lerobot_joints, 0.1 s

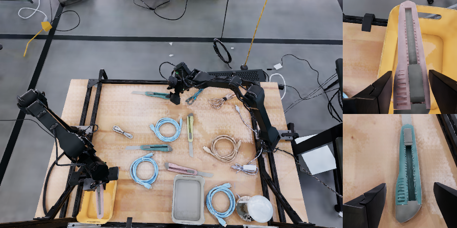R joints -35 129 92 -13 -20 -19, 280 33 46, 6 68 -73, 99 -12 -3, 49. L joints -40 68 49 -45 21 35, -229 297 137, -55 -7 -84, -16 99 2, 35. Camera -295 4 1033, 41 1 -91, 2 -100 0
{"right_j1.pos": -34.9, "right_j2.pos": 129.2, "right_j3.pos": 91.8, "right_j4.pos": -12.9, "right_j5.pos": -20.2, "right_j6.pos": -18.8, "right_grip.pos": 62, "left_j1.pos": -40.2, "left_j2.pos": 68.2, "left_j3.pos": 48.6, "left_j4.pos": -44.6, "left_j5.pos": 21.5, "left_j6.pos": 34.8, "left_grip.pos": 44}

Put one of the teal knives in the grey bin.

{"right_j1.pos": -34.6, "right_j2.pos": 130.4, "right_j3.pos": 92.2, "right_j4.pos": -11.9, "right_j5.pos": -19.9, "right_j6.pos": -18.5, "right_grip.pos": 62, "left_j1.pos": -42.7, "left_j2.pos": 72.0, "left_j3.pos": 49.5, "left_j4.pos": -43.3, "left_j5.pos": 19.2, "left_j6.pos": 33.6, "left_grip.pos": 0}
